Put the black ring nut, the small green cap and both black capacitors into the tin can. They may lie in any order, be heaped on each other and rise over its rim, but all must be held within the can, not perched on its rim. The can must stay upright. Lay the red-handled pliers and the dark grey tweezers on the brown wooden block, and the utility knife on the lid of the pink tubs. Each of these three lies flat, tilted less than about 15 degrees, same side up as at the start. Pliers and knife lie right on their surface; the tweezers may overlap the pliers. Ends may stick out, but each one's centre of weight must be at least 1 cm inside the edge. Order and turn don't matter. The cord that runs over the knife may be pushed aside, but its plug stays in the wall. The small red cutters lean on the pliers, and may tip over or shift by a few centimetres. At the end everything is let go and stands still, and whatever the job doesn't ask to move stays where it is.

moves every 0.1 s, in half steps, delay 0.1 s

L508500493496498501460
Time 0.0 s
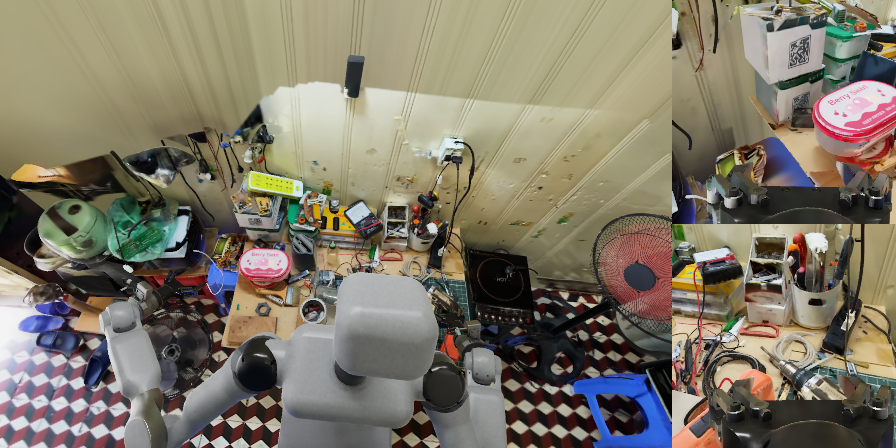C562 R599814341483559579598503519088e593757195 L382811363546556569583501444088e397761236

L517502488492496501460
L537504473484492503460
L550508462479490505467
L573514448469484508478e524462441
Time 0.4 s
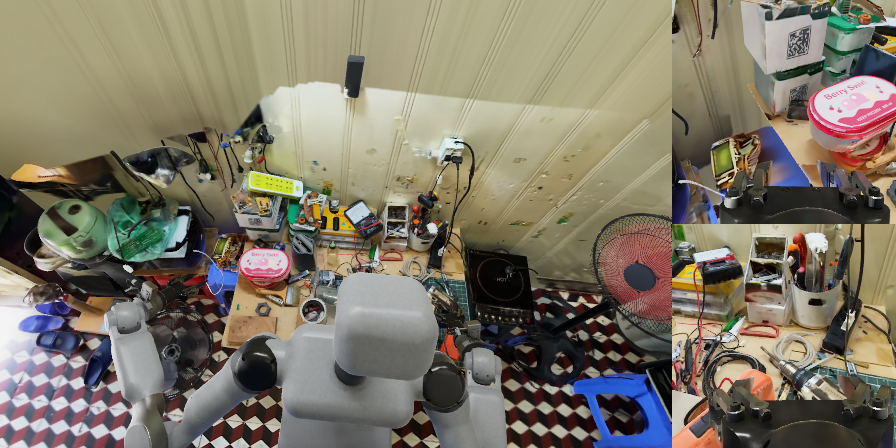C562 R599814341483559579598503519088e593757195 L386812359542563566586497448043e398759231

L585522440461478511489e524454439
L597540436458474512500
L593554439456470515500
L580580442453472516500e402270567
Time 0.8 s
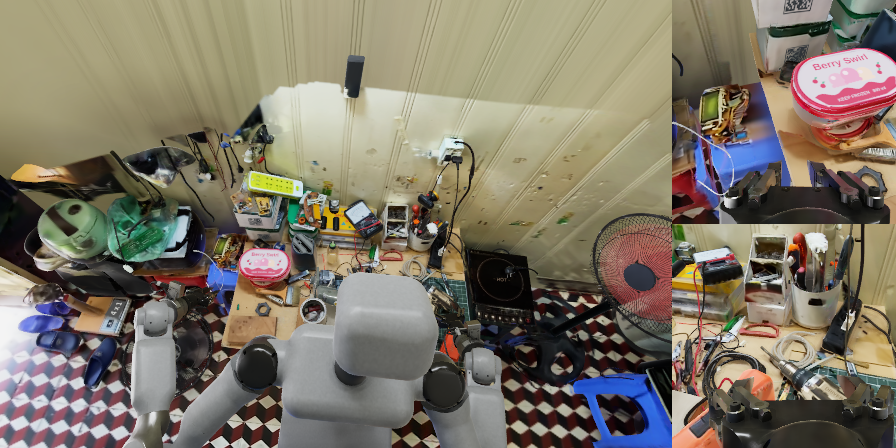C562 R599814341483559579598503519088e593757195 L399817350525580554595492468027e399746224

L564604440449468519500e396312630
L551610445453470518500e414394641
L540608451459474516500e431456639
L528580463472484511500e455488606
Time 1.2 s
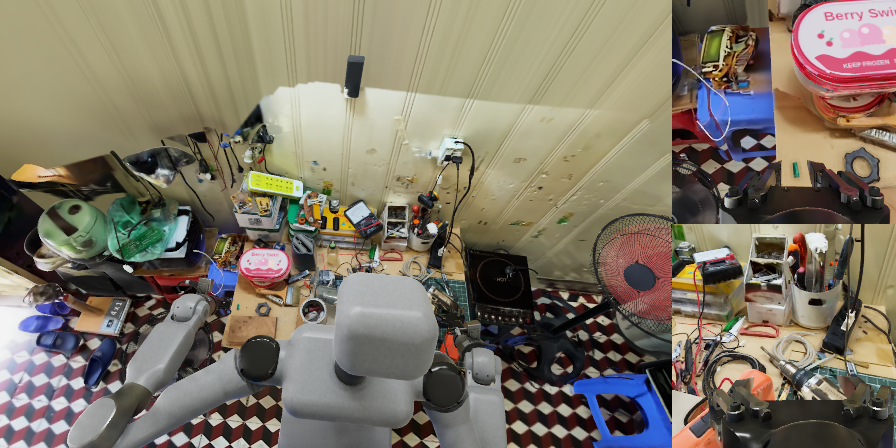C562 R599814341483559579598503519088e593757195 L408832344506593536599497490027e385719238

L515544482485494505500
L503518495494498502500
L500508500
hold
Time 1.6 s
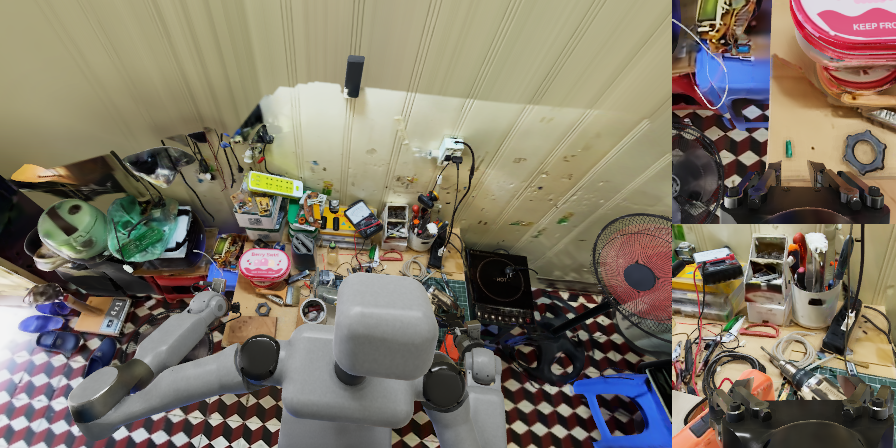C562 R599814341483559579598503519088e593757195 L410841340501596527600500495027e379718251

hold
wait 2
L497506503496498501500
L496510508492498501500
L498522511485498501500
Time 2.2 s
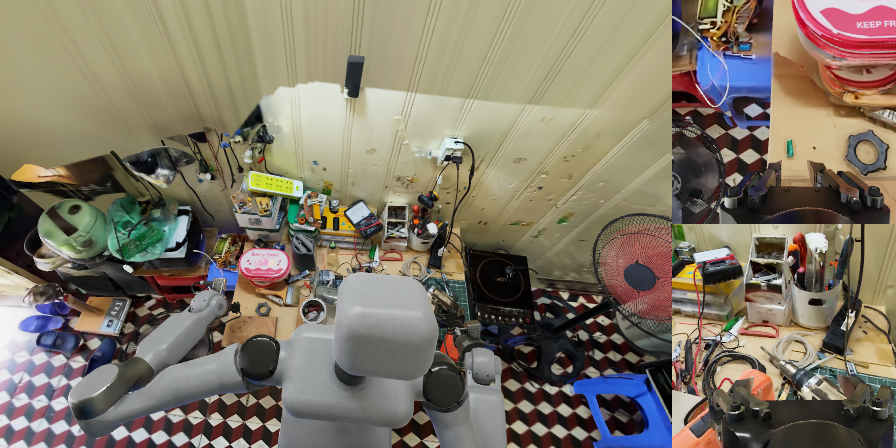C562 R599814341483559579598503519088e593757195 L410842340500597525600501496027e379718254

L495530516482496502500
L494540519482496502500
L491548518484498501500
L493544511490498501500
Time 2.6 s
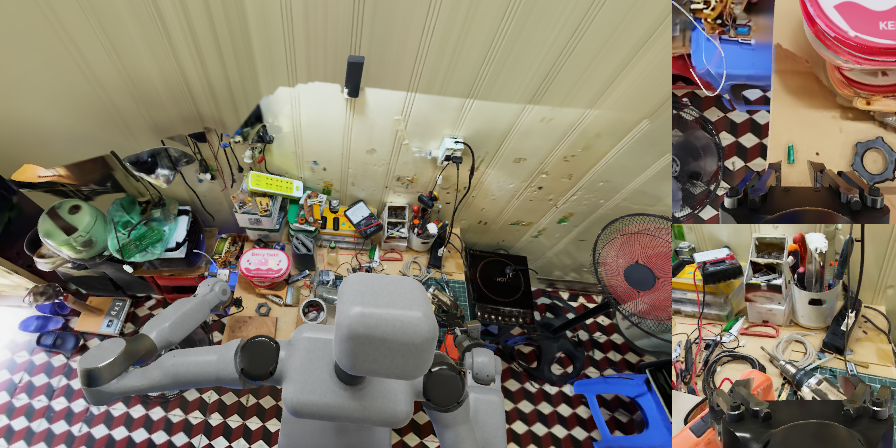C562 R599814341483559579598503519088e593757195 L410848343499599513600501498027e376720269

L495538504
L499526496
L499516496
L499506498
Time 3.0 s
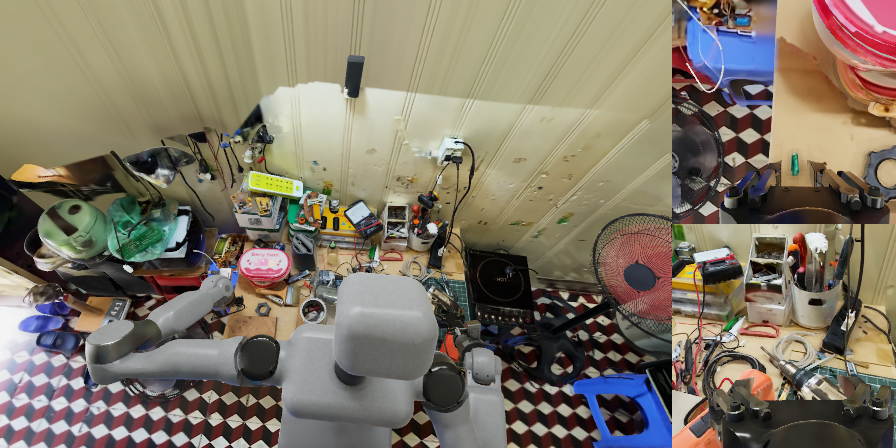C562 R599814341483559579598503519088e593757195 L409854345499599511600501499027e375720278

L499504498
hold
hold
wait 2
L501500497499500498473
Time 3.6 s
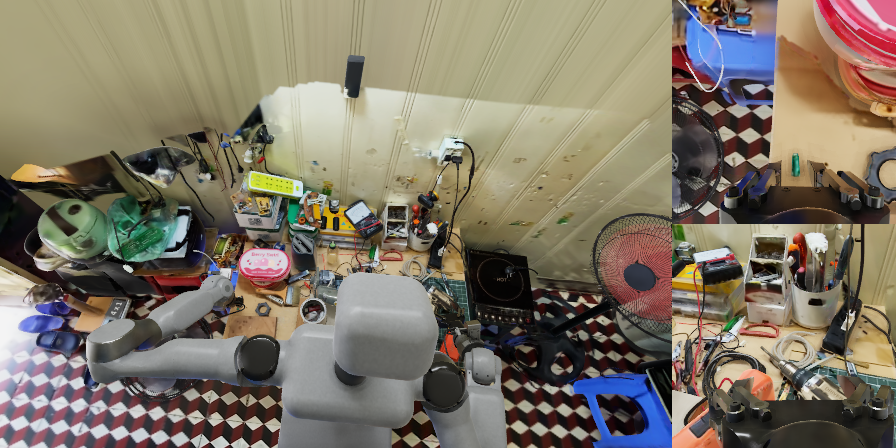C562 R599814341483559579598503519088e593757195 L409855345499599510600501499027e375720279

L501500497499500498473
L497500499498500501483
L498500501500500500494
L501500502500500500494
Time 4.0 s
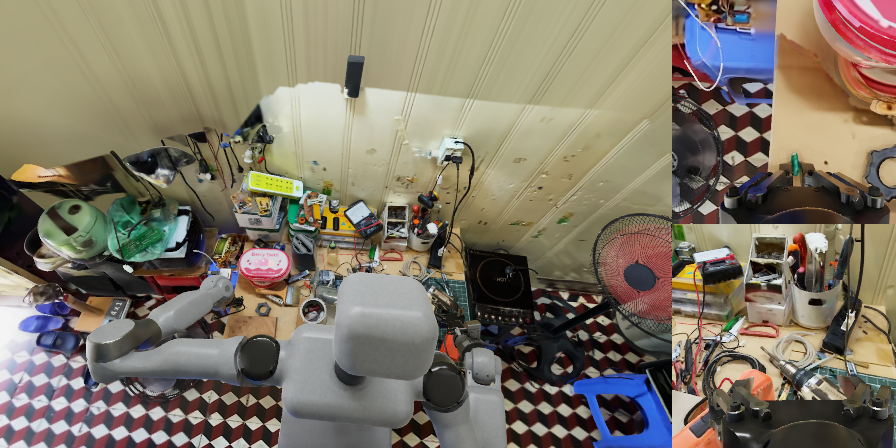C562 R599814341483559579598503519088e593757195 L409855344499600510600501499007e375720279

L501498502500500500494
hold
hold
hold
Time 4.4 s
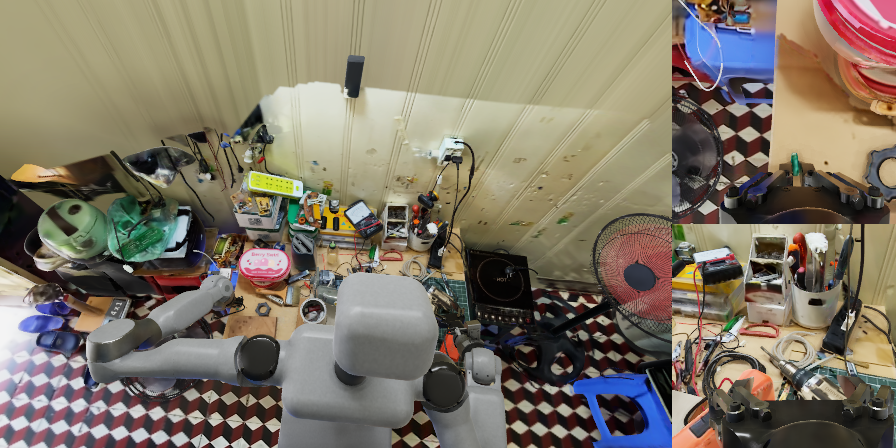C562 R599814341483559579598503519088e593757195 L409855344499600510600501499007e375720279

hold
L502494499
L502490499
L522478501497506505494
L538470500495512510494
L573456503491524511494
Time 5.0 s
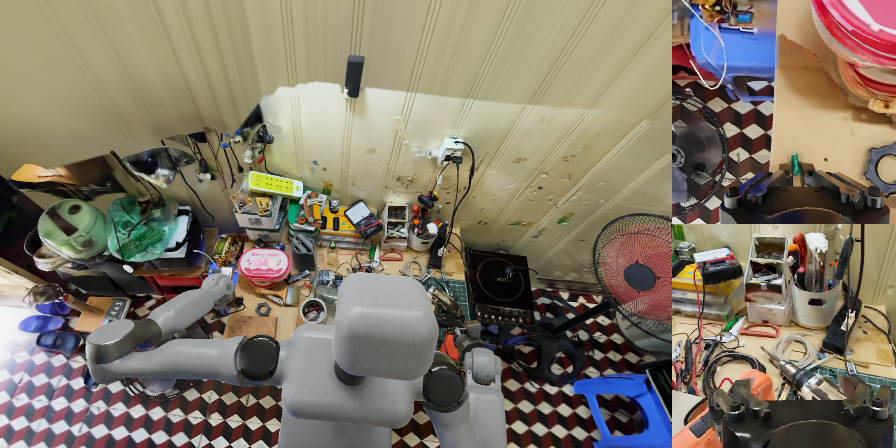C562 R599814341483559579598503519088e593757195 L410852344496600508600505497007e376720280

L589448500486534515494
L601432498486550509494
L590412491484562510494e566338672
L577392485487576504494e596284653
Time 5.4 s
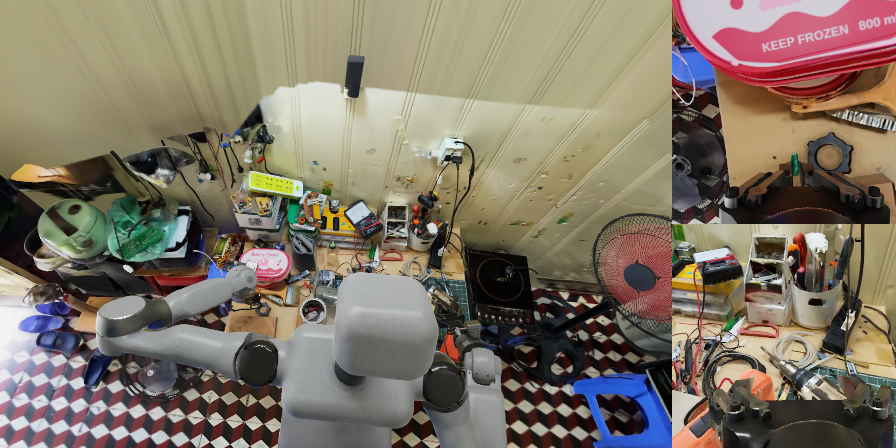C562 R599814341483559579598503519088e593757195 L428844344492600502597508475007e379713295

L554386480489578499494e608278596
L539408476494570496494
L547428478497564491494
L561440475498564488494e555416494
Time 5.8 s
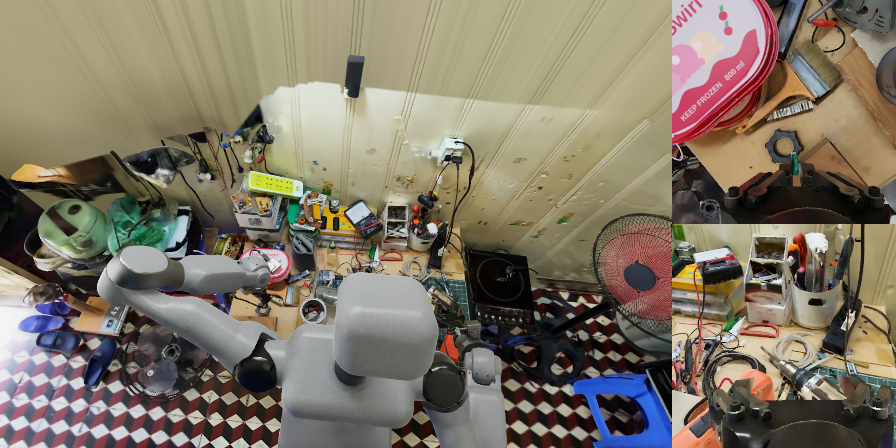C562 R599814341483559579598503519088e593757195 L441825341496600500571503430007e395680313

L567448480499564490494e563422506
L573462478499564492494
L580470481501566491494
L590480478501566491494e580454545
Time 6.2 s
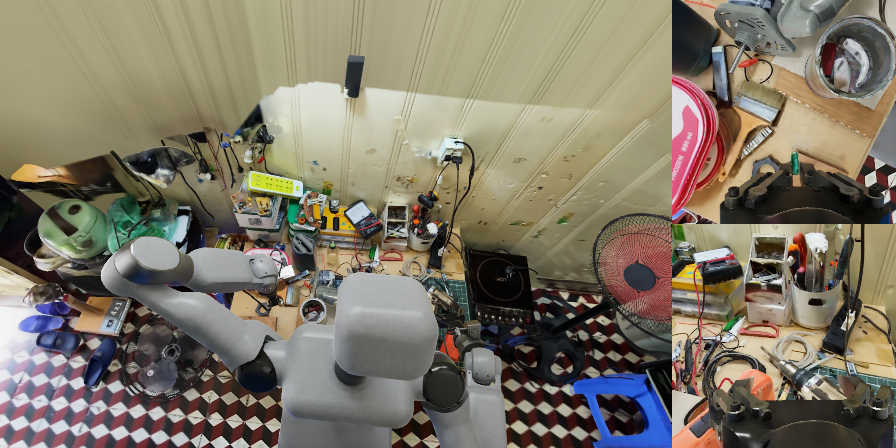C562 R599814341483559579598503519088e593757195 L455816338504600500533499405007e406667315

L594488477504566492494e599452557
L591496476503566497494
L592502473503564497494
L583502478503554497494
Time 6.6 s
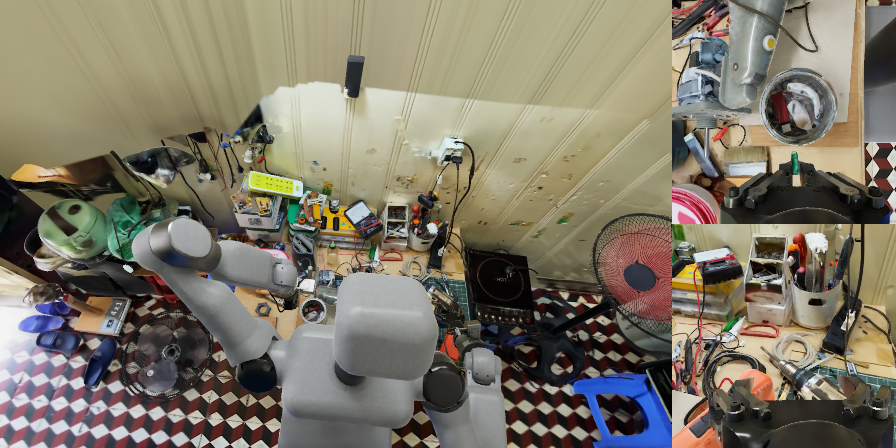C562 R599814341483559579598503519088e593757195 L474813335508600500487502401007e422660324

L570502481501544497494e585486539
L547502488501530497494e572484524
L526502495502520499494
L512502498500508500494
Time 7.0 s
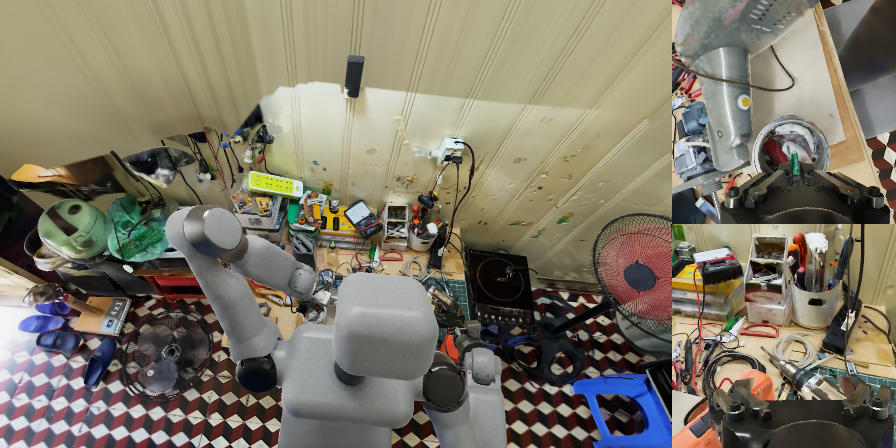C562 R599814341483559579598503519088e593757195 L486813332510599500461504408007e435659331

L504502499
hold
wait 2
L499506498
L500508500
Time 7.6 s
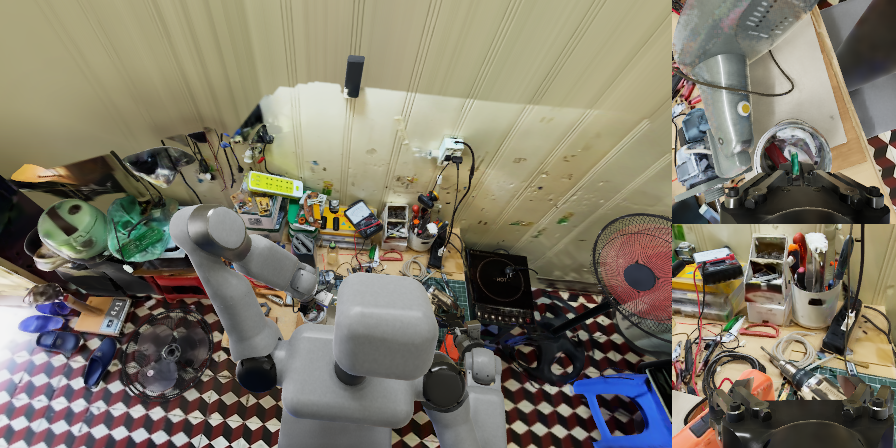C562 R599814341483559579598503519088e593757195 L487814332510599499459504409007e437659332

L500518500
L501526502
L497536499501500502494
L498544501e527536544
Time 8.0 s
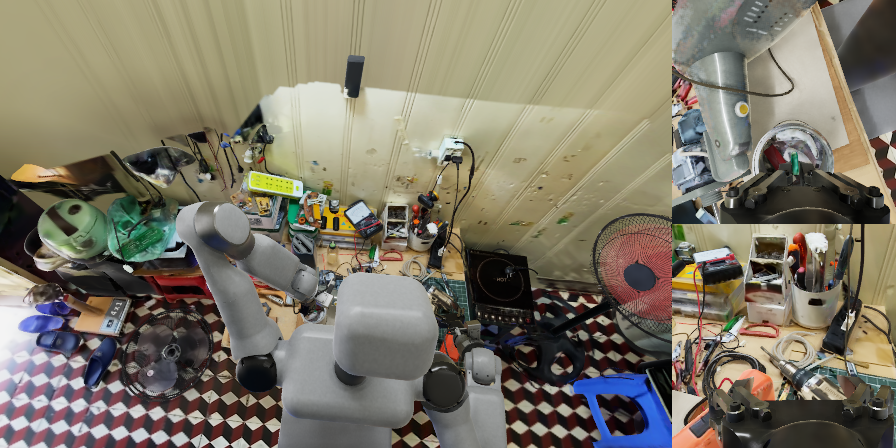C562 R599814341483559579598503519088e593757195 L488818332510599500459504409007e439662336

L497548499499502503494
L497548499
L498540501499500503494
L497534499
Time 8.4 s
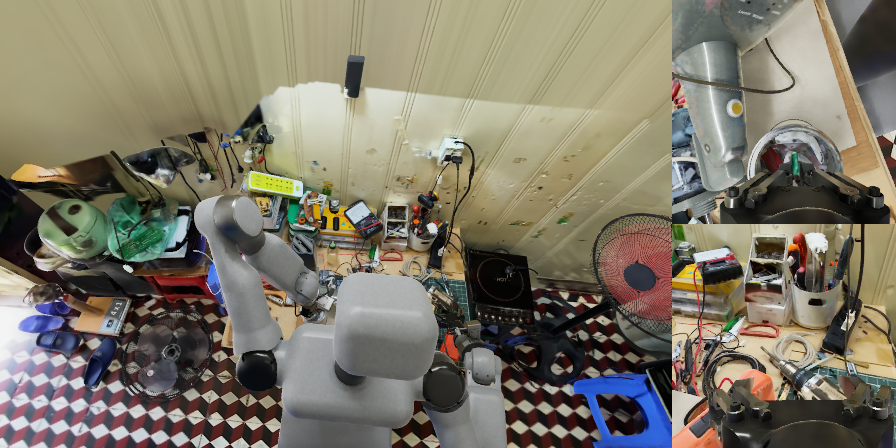C562 R599814341483559579598503519088e593757195 L488826332509600499458503409007e443669344

L500522500
L497516499
L498508501
hold
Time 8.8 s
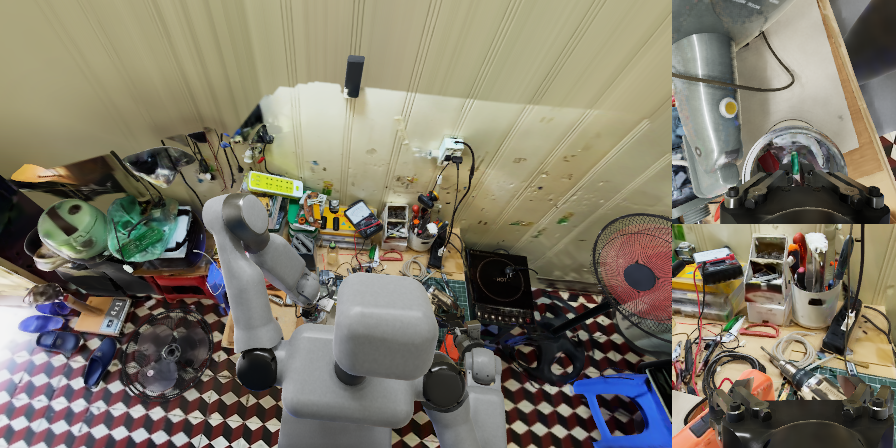C562 R599814341483559579598503519088e593757195 L487830332508600499459503409007e445673348

hold
hold
L499500503503500501521
L501500502503500501521
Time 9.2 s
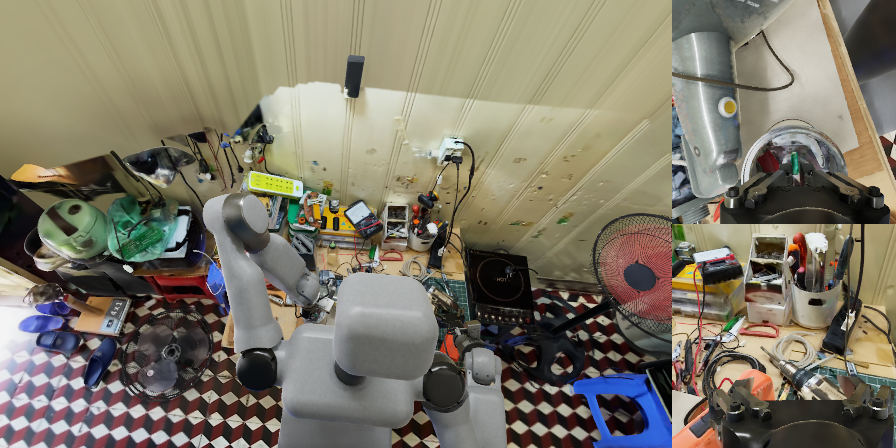C562 R599814341483559579598503519088e593757195 L487831332508600499459503409008e445674348

L501498496500500500517
L501498496498500501505
L499492498
L501486502e486490490
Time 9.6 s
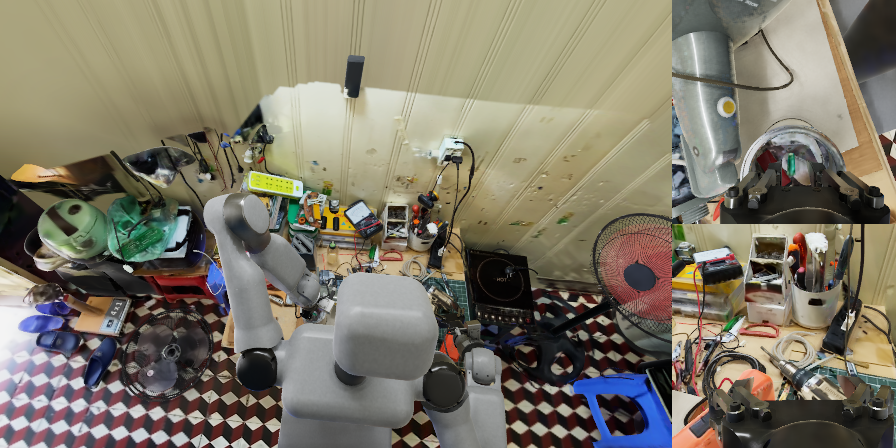C562 R599814341483559579598503519088e593757195 L487830332508600499459502409026e445673348

L501464502e478470472
L502446499
L497426505502488499500
L493416504500476500500
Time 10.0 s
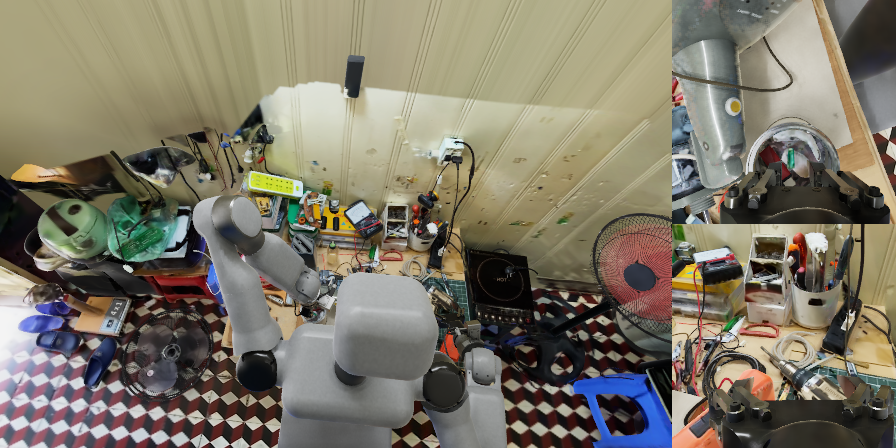C562 R599814341483559579598503519088e593757195 L487823332507600499460502408026e441667342

L461438511500458500500
L432464519501446502500e449460422
L406484515497438503500e456468431
L397490520499440504500
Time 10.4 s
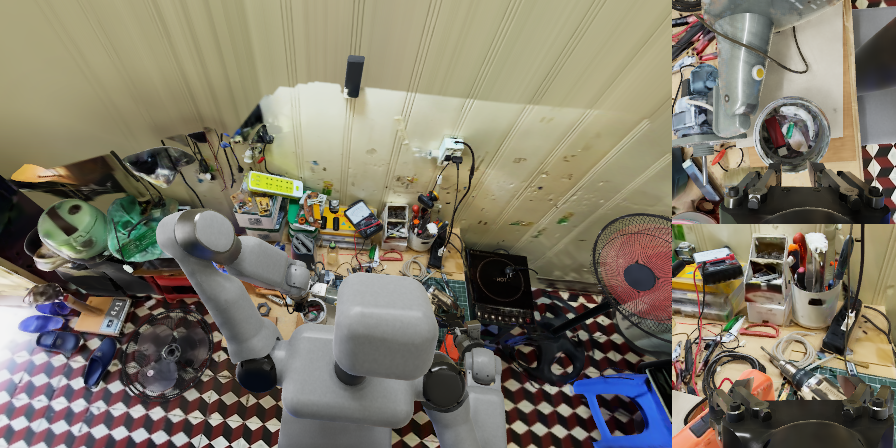C562 R599814341483559579598503519088e593757195 L478812334507600500490500400026e430658327

L394498519499438503500
L397502520499438503500
L402516522499434504500e477500476
L408528521499432504500e489506499
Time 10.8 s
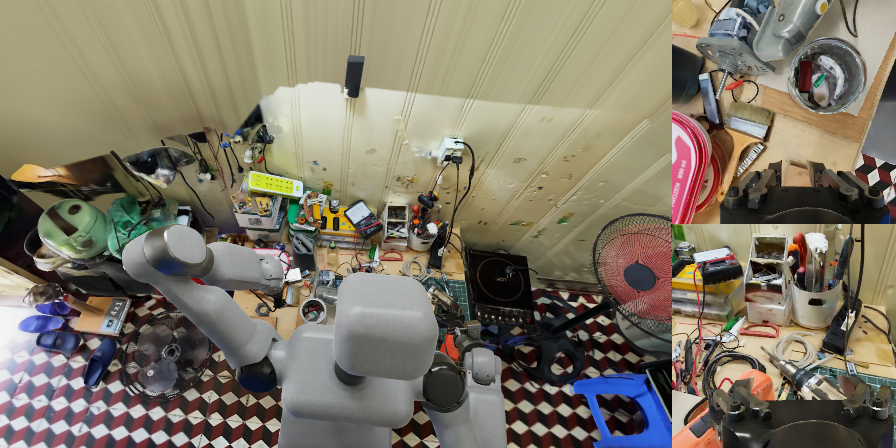C562 R599814341483559579598503519088e593757195 L458812337505600501533499406026e420656316

L418548515497432505500
L432562510497432505500
L451576506497434503500
L463584502499436503500
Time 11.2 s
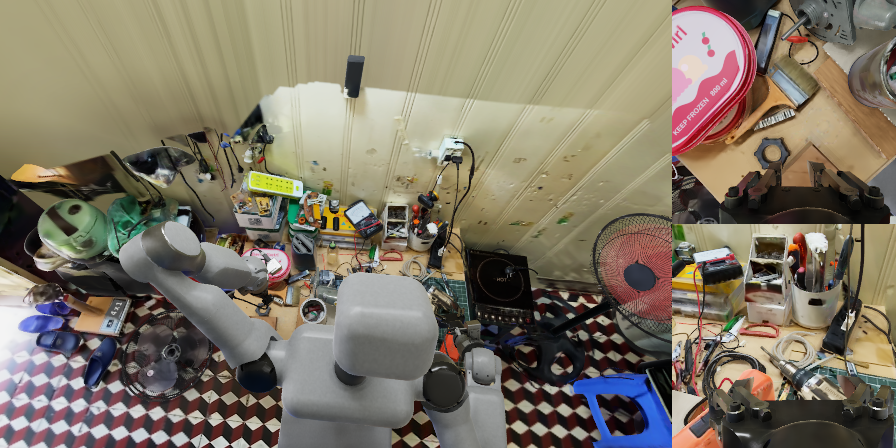C562 R599814341483559579598503519088e593757195 L443822340501600502574500432026e415663320

L478580499499446503500
L491570497498458501500
L498550501498472501500
L497534499498482501500
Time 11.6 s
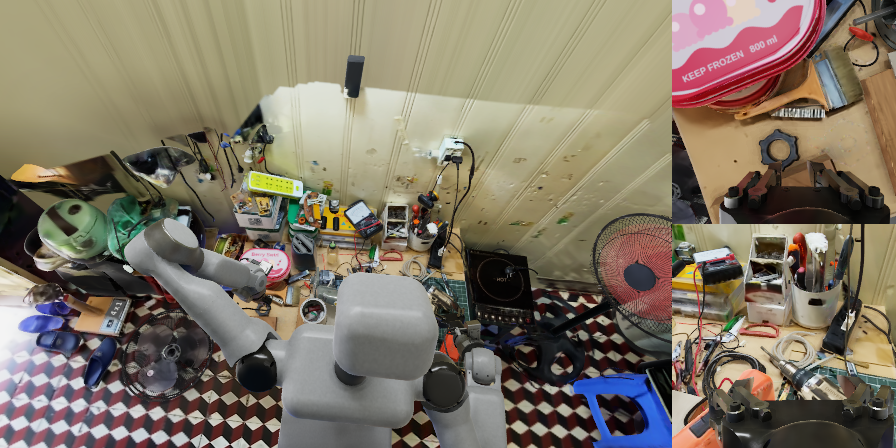C562 R599814341483559579598503519088e593757195 L439837341500600501593501462026e408676328

L501516502500492500500
L500506500
hold
hold
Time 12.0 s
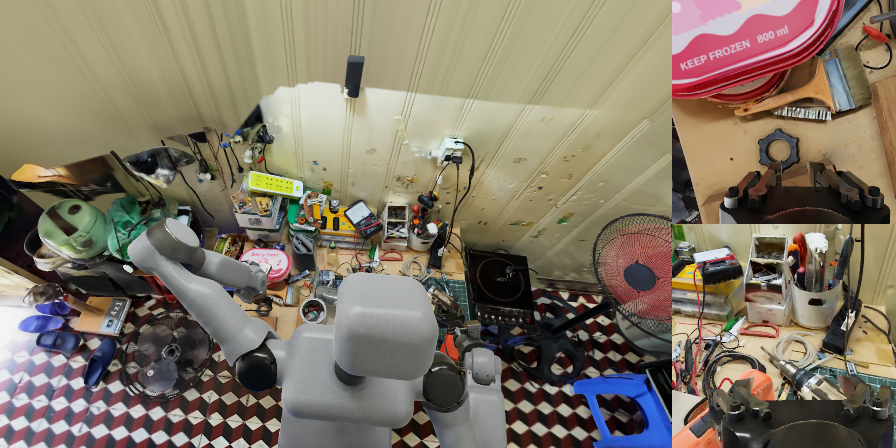C562 R599814341483559579598503519088e593757195 L439840341499600501595501467026e406680330

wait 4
L500506500
L500514500
L500526500
L503536501
L503546501
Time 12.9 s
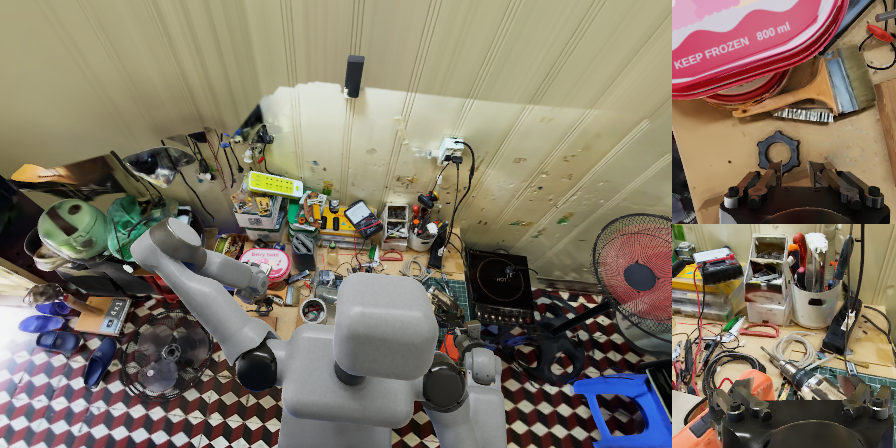C562 R599814341483559579598503519088e593757195 L439843341499600501595501468026e406684332

L502552499
L499544498
L499536498
L501522502e494524506
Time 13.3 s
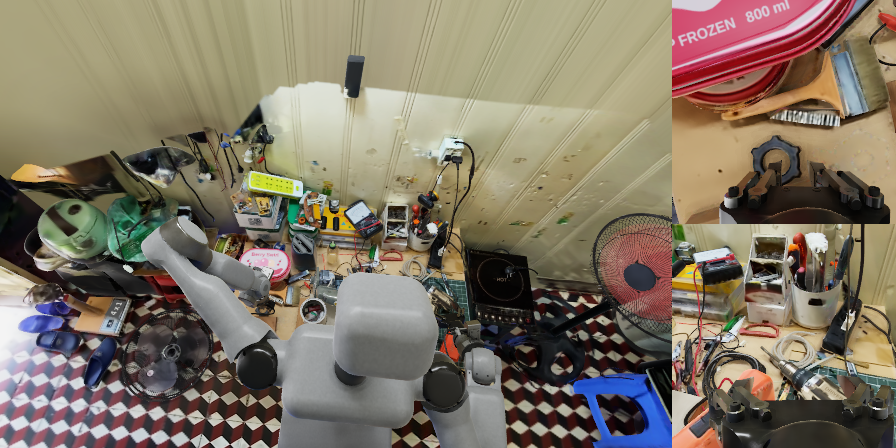C562 R599814341483559579598503519088e593757195 L440852341500600501595501468026e406692337

L500514500e494516502
L501506502
hold
hold
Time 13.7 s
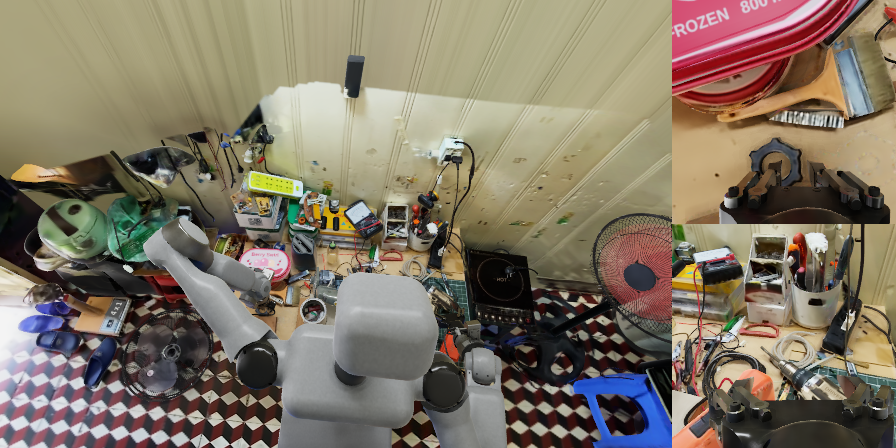C562 R599814341483559579598503519088e593757195 L439855341499600501595501468026e406695338

hold
hold
L502500499500500500474
L502500499500498500474
L500500500500498500483
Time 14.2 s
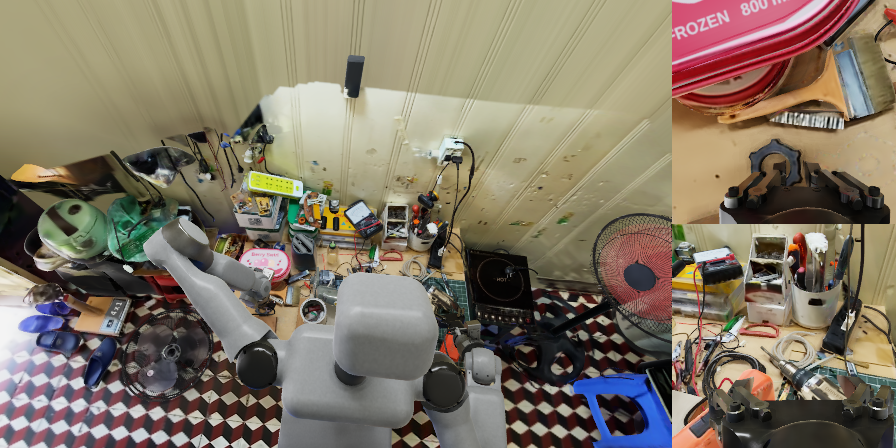C562 R599814341483559579598503519088e593757195 L440855341499600501595501468016e406695338

L500500500500500500487
L500500500500500500487
L500500500500500500487
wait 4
L500494500
L500486500
L499468498
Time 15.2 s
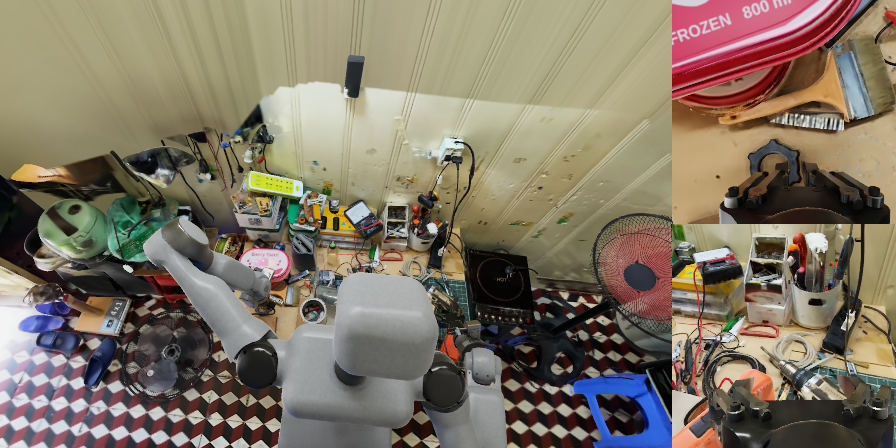C562 R599814341483559579598503519088e593757195 L440854341499600501595501468014e406694338

L501454496
L503436497
L504426499
L503418501
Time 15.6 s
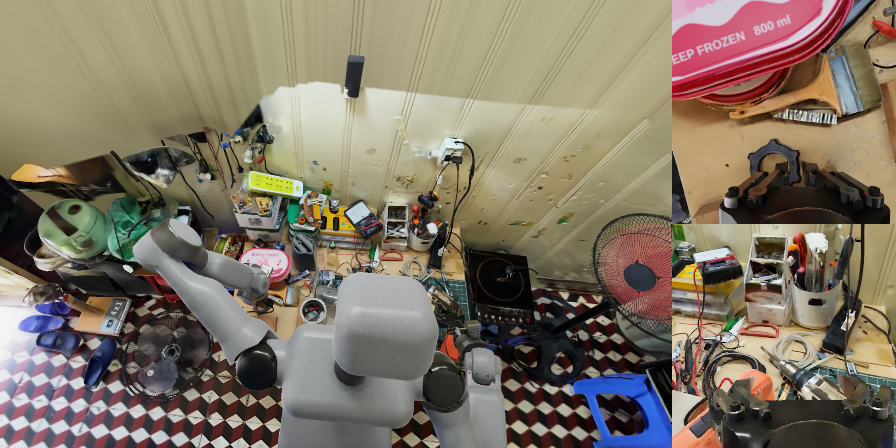C562 R599814341483559579598503519088e593757195 L439844341499600501595501468014e405685332

L502414499e493428429
L502408499e502424423
L503404501
L507412502502520499490
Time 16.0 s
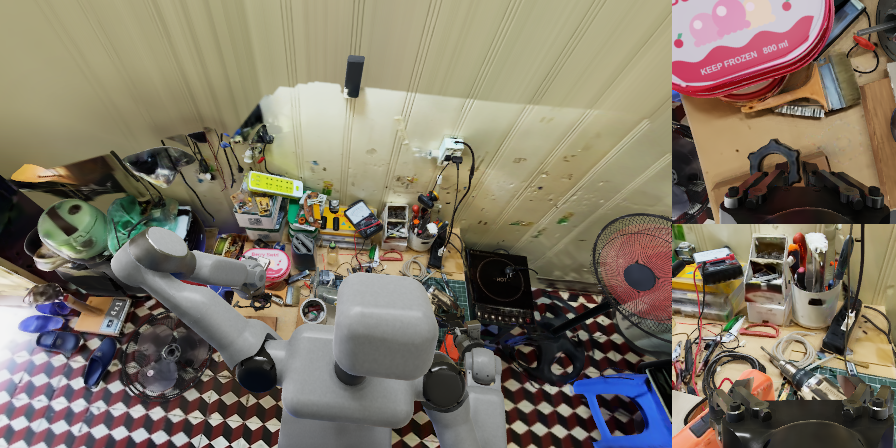C562 R599814341483559579598503519088e593757195 L440827340499600500595501468014e405671319

L515422499502538499490
L541450490502552499490e566438490
L563474485502558499490e581450528
L575492471499562503490
